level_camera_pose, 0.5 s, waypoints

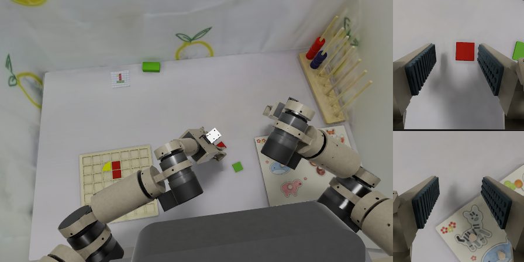R 251 831 317, 16 94 30, 88 0 -47, 44. L 59 861 251, 38 88 30, 63 0 -78, 44. Camera 904, 0 95 32, 100 0 0
R563708329516594530588500453044 L515715313538588530563500422044

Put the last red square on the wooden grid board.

R563708329516594530588500453045 L519716313538588529560501420045
